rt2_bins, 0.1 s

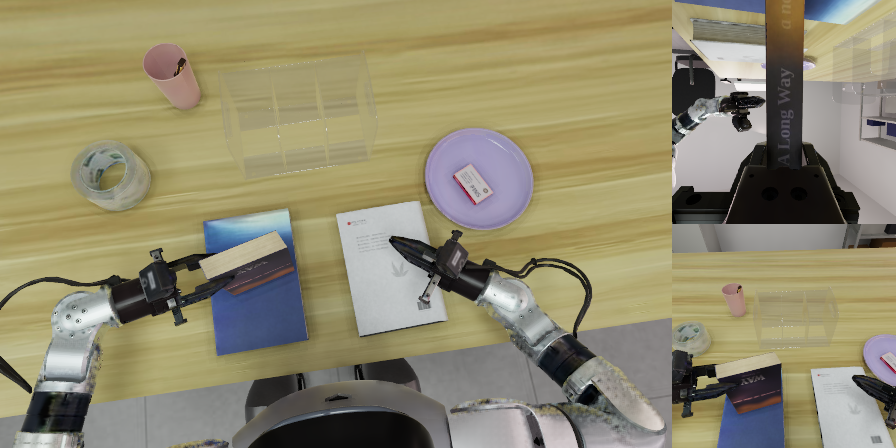R 235 -116 142, 61 79 -10, -79 61 0, 0. L 223 130 181, 26 -94 -23, 96 27 0, 27. Camera 117 -4 764, 25 -4 -97, -14 -99 1

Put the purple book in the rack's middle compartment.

0 128 128 128 128 128 128 255 128 127 130 126 126 127 255
